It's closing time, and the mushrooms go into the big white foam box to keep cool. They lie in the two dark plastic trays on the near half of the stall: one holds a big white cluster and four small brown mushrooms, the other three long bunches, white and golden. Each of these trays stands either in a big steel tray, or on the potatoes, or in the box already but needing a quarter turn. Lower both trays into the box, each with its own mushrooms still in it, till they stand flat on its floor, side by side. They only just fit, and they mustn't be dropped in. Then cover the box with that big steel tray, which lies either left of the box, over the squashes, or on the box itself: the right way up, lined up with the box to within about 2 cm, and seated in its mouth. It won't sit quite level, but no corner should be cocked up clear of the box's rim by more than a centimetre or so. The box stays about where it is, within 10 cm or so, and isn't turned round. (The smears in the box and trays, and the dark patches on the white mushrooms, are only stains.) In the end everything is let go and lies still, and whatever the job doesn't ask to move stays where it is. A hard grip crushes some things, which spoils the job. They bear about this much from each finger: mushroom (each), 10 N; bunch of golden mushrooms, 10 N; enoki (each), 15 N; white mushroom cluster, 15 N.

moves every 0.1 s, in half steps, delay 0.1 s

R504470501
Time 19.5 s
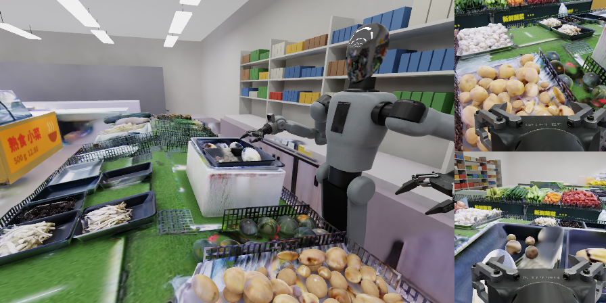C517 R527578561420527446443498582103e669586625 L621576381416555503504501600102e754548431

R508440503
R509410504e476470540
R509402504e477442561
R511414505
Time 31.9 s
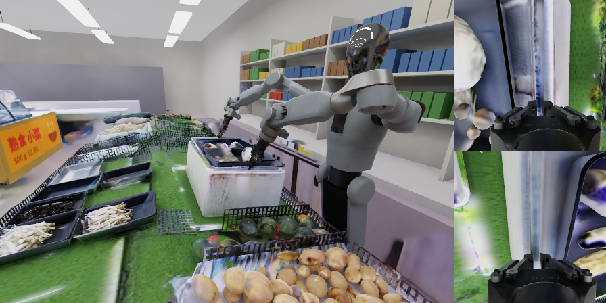C517 R485596636461583460533472410012e587492628 L528598501465590527521536409010e609504412

R499460494493500507490 L504438498493500510491
R492456495493500510490 L498438499496500509491
R484458495496498509490 L493448500499498509491
R487470498498500506490 L492468502
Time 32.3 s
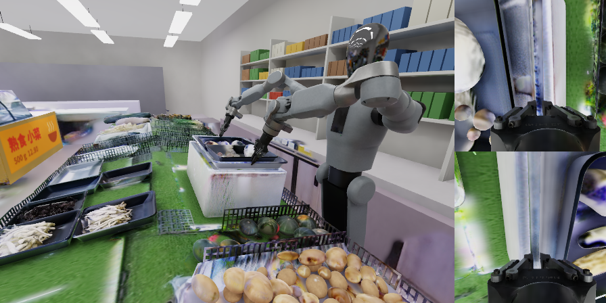C517 R488593635460581457534469411012e590491630 L531592500463590523520532407010e610499412

R488478500 L491478503
R487480498 L487480501
R487480498 L487480501
R487480498 L487480501
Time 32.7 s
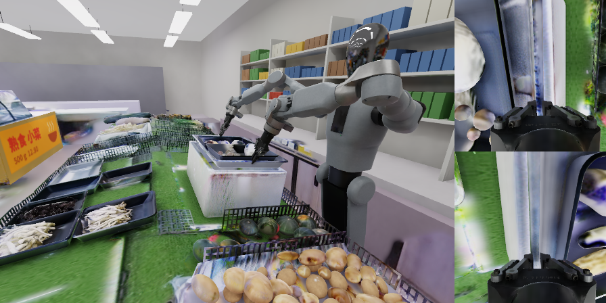C517 R488593635459580457534469411012e591490630 L532591500462590523520532407010e611499412

R487480498 L487480501
R488484500 L489484502
R492490502 L492490502
R496494499 L494494501
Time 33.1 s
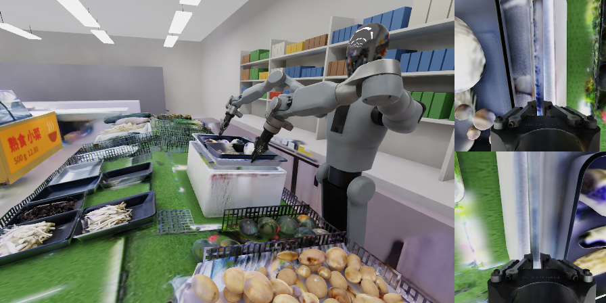C517 R487591635458580456534469411012e591490630 L531589500461589523520533408010e611498412

R498496499 L497496501
hold
hold
hold
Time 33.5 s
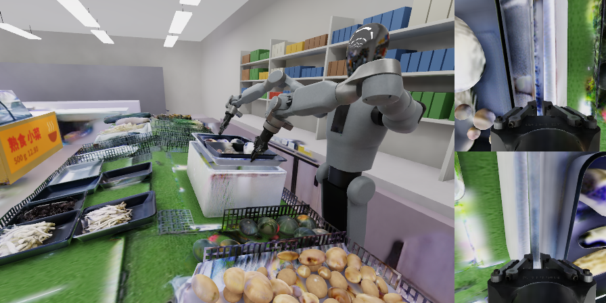C517 R486590635458579456534470411012e591490630 L530588500461589523520533408010e612498411

hold
R504500486 L503500488
R508500474 L508500474
R517500449 L517502452
R524502434 L527504437
R524502437 L527506441
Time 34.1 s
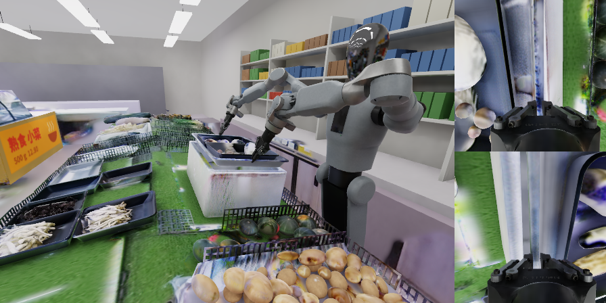C517 R488590628457579457534470411012e593486629 L532587494460588524520534408010e616498407

R523502439 L526508443
R525504433 L527508437
R528502425 L530508429
R519502453 L521506457
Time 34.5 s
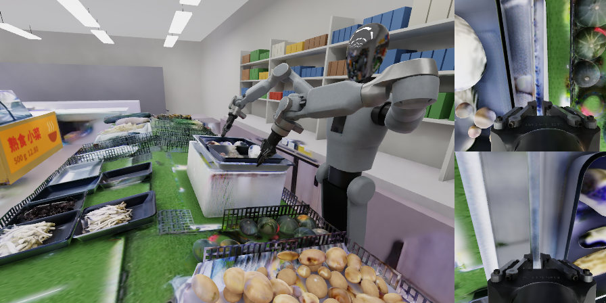C517 R492590615457579457534470411012e597480628 L536587481460588524520534408010e625499398

R519502453 L521506457
R521502442 L524506444
R527500422 L528508428
R517500449 L521508454
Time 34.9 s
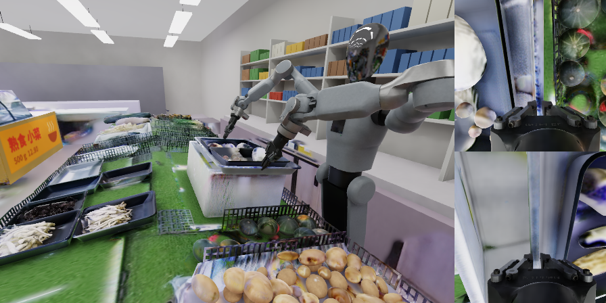C517 R496590605457579457533470411012e600476626 L539587470460588524519534408010e634501391

R518500450 L521508457
R519502441 L526506445
R526500424 L530506429
R517500449 L521506457
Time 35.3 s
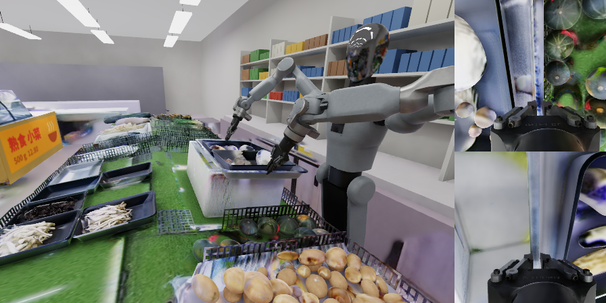C517 R500590594457580457533470411012e602472624 L543588459460588524519534408010e644503386

R517500452 L520508458
R519502441 L526506445
R525498421 L530506429
R517498449 L520506455
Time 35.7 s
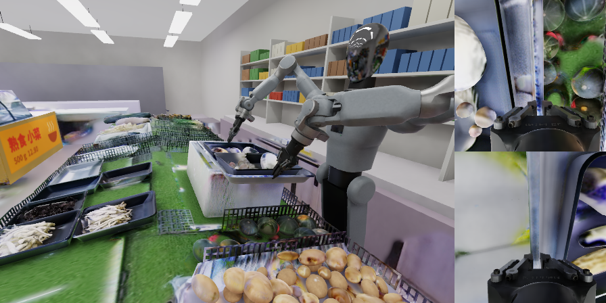C517 R503590583457580457533470411012e602470622 L547588448460588524519534408010e653506382

R517500452 L519508457
R521502439499498502490 L523506446
R525500421 L527506429
R520500448 L517504456
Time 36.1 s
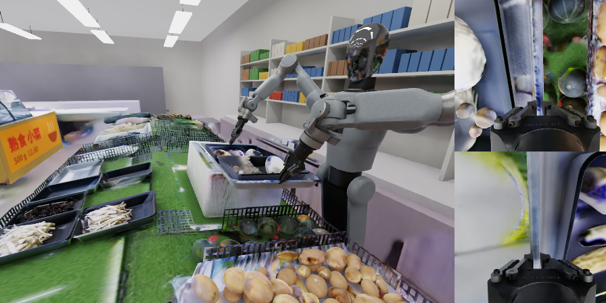C517 R506590572457579457534470411012e603468619 L551588437460588524519533408010e663509379

R520502451 L519504457e531498496
R522504440 L523504446e541502496
R527502422 L525506428
R520502448 L515506455
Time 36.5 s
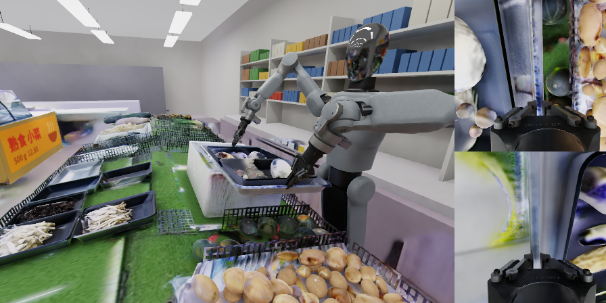C517 R510590561457579457534469411012e602466617 L554588426460588524519533408010e671510378

R518504450 L516506458
R521506442 L521504449
R526502431 L524504437
R522502448 L521504454
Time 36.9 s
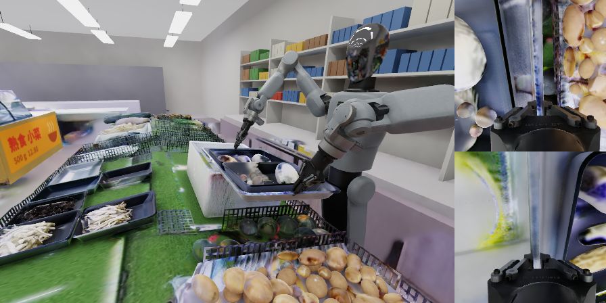C517 R513590551456579457533470411012e600465614 L557588415460588524519534408010e677503380

R517506459 L517508466
R514508464 L514508471
R513506465 L511508472
R511504472 L510508478
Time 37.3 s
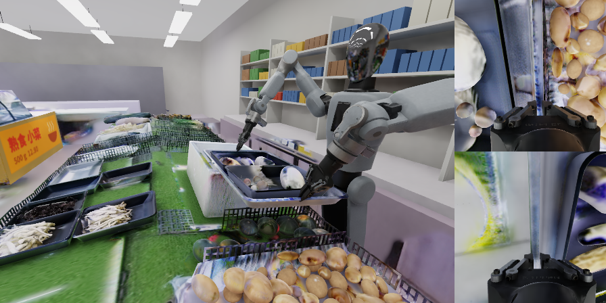C517 R516591543457579457534470411011e598464611 L560589408460589523519533408010e679495383

R508504477 L508506484
R507508483 L507508490e493468514
R504510486 L504510493e487462516
R506510487 L505512496
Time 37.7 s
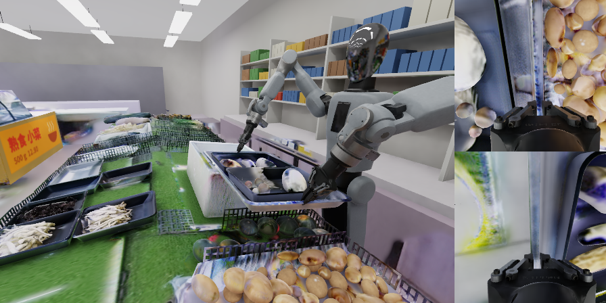C517 R516592540457579457534470411011e596464609 L561590405460589523519533408010e679491384

R507512490 L504514498
R506514494 L503516499e479466517
R505510496 L503512502e476452525
R505510496 L505510503
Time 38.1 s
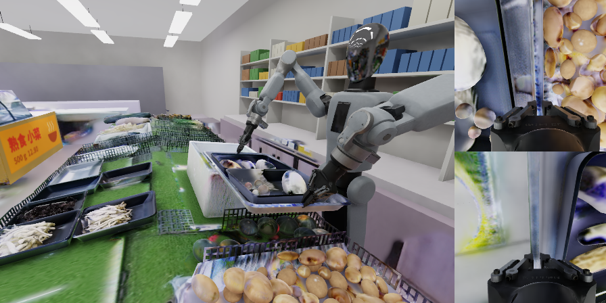C517 R516593539456579456534470411011e595465609 L561591404460589523519533407010e676487387

R507512497 L505512503
R507510497 L505510503e486476515
R508510498 L507510504e486476515
R508512498 L507510504
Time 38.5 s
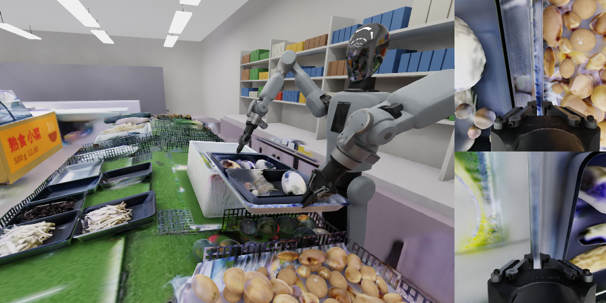C517 R516593538456578456535470411011e594465609 L560591403460589523519532407010e674482389

R508512498 L506510506
R509512501 L507510507
R509512501 L507510507
R509512501 L507510507
R509512501 L507510507
R509512501 L507508507
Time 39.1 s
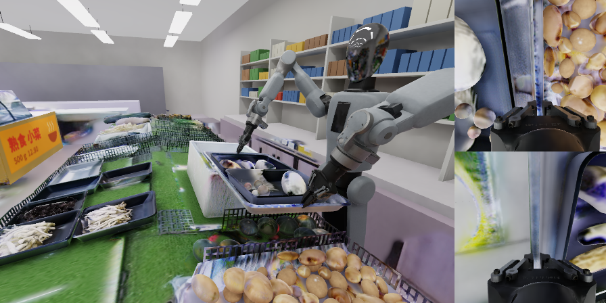C517 R516593538456578456535470411011e594465609 L560592403459589523519532407010e673481390

R509512501 L507508507
R509512501 L506506506
R509512501 L507506504
R510512499 L507506504
R510512499 L505504503
R510512499 L505504503
R512512500 L505504503
R512512500 L505504503
R512512500 L505504503
R512512500 L502502504
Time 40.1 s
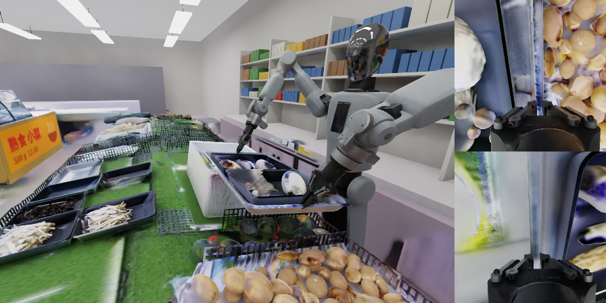C517 R515593538456578456535470411011e594465609 L560592403460589523520533408010e673481390

R512514500
R512514500
R513514499
R514514500
R507508500501500498520
R500500500500500500520
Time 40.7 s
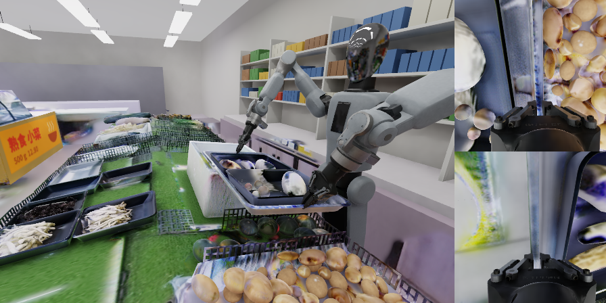C517 R515592538455578456534470411012e595465609 L561593404460589523520533408010e673481390

R505490503500498500516
R511486509501498498505 L498496496
R518466509 L498496496
R521448509502498494500 L498498496
